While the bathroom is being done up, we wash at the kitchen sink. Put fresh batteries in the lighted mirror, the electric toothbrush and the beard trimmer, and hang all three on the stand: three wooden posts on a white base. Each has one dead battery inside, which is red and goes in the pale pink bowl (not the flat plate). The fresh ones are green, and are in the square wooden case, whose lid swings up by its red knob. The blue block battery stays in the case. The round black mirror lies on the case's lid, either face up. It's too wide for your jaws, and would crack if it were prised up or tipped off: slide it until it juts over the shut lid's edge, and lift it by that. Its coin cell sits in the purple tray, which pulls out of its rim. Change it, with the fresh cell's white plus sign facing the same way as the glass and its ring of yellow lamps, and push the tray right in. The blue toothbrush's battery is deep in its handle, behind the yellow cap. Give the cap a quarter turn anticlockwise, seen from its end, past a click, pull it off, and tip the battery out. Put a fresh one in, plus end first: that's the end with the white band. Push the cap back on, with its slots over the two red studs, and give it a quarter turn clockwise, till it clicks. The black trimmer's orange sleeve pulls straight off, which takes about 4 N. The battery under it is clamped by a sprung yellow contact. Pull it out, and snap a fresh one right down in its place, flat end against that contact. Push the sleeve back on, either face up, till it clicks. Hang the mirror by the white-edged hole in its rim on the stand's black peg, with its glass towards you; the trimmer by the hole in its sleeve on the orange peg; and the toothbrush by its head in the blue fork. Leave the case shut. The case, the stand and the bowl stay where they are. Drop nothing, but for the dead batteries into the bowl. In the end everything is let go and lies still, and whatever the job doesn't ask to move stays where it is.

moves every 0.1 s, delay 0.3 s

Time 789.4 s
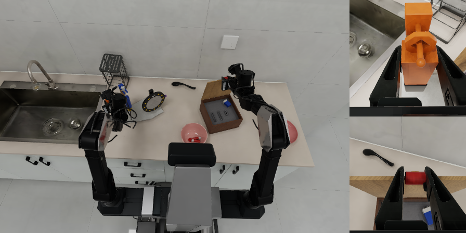C558 R568691427476539589596500526022 L415714408447535577582501557034

R509513468496499499490
R508513470496499499490
R508516471496500499490 L501501499501500501518
R508519471496500500490 L501501500501500501518
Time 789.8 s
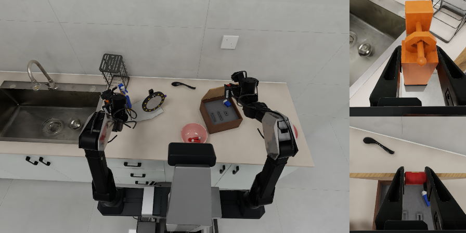C558 R571695415476543587596500526022 L415714409447535577582501557034

R507519474496499500490 L501502500500500500515
R506521476496499499490 L500503499
R507525475496500499490 L500502499
R506524477496500499490
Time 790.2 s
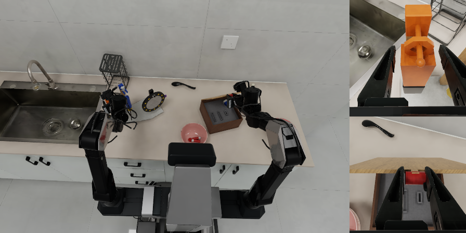C558 R574702405477548585596500526022 L416713409446533578582500557050

R505527479495500499490 L502500498
R505530480496499499490 L503498496
R505530482496499499490 L503498495
R505533483495500499490 L505495492
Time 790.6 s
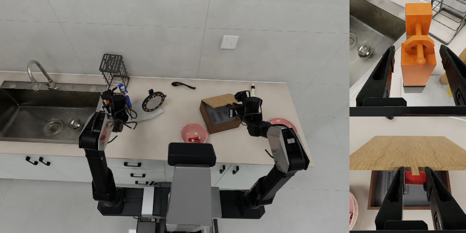C558 R576710397477551583596500526022 L416713408446533577582500557050

R504534485495500499490 L508494488
R503531487495500499490 L508494489
R503534489495499499490 L510493485
R502536490495499499490 L513493481
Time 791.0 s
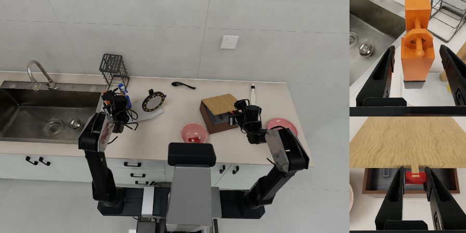C558 R578721392478555581596500526022 L418713406446534577582501557050

R502536492495500499490 L518494475
R502530495495500499490 L521495473
R501523497496500499490 L521498472
R500518499 L520498474
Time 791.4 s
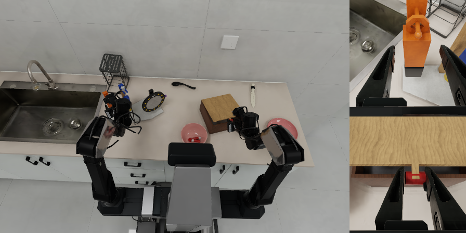C558 R579733388479559578596500527022 L422710399446534577582501558050

R500513500 L515499480
R500509500 L510499487
R500504500 L504499494
L501499497
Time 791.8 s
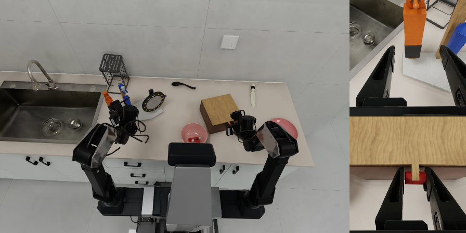C558 R579740388479562576596500527022 L429710389446534577582501557050

R500501500499500500521
R500501500499500500521
R500501499499500500517
hold
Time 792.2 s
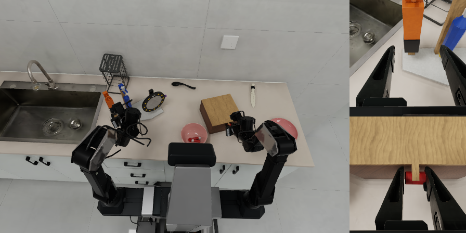C558 R579741388479562576596500527024 L430710388446534577582501557050

hold
hold
hold
hold
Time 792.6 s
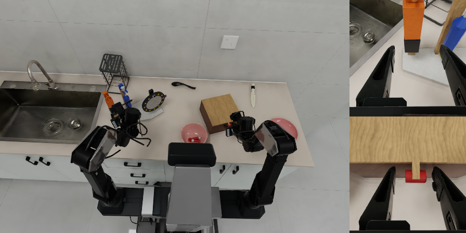C558 R579742387479563575596500527041 L430710387446534577582501557050

hold
R501496497
R502493493
R504486485
R506481477
R509477473
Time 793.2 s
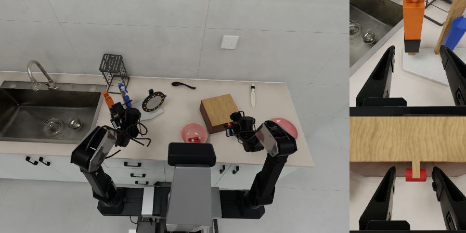C558 R579740387479563575596500526041 L430710387446534577582501557050

R509476475
R507481480
R505484484
R505488485
